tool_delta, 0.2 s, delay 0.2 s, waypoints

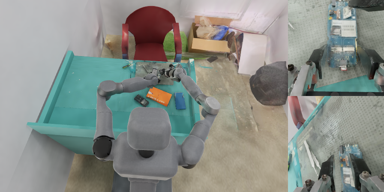R 165 1182 952, -45 67 59, 70 67 -23, 25. L 136 1201 886, 21 77 61, 95 0 -32, 47. Camera 1212, 2 86 51, 100 -2 0

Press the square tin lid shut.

R497506500500499499499 L500500499500500500486
